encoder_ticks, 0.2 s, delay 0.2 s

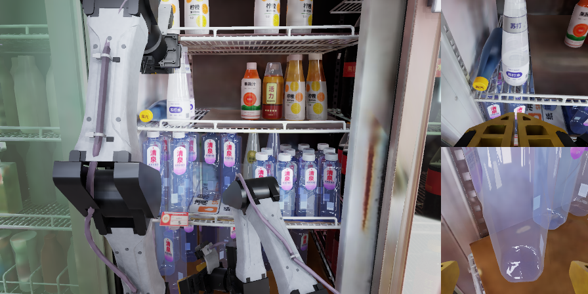R joints 25 145 42 85 -37 -8, 351 131 83, 43 87 -25, 89 -46 -6, 86. L joints 3 72 139 -87 1 0, 206 151 668, 94 4 -34, 4 -100 0, 0. Camera -432 -16 651, 97 7 -22, 8 -100 0
2330,3702,2523,3016,1627,1958,86,2082,2864,3628,1061,2062,2051,0

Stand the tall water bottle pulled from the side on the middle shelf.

2446,3646,2495,3035,1950,2026,86,2082,2864,3628,1061,2062,2051,0
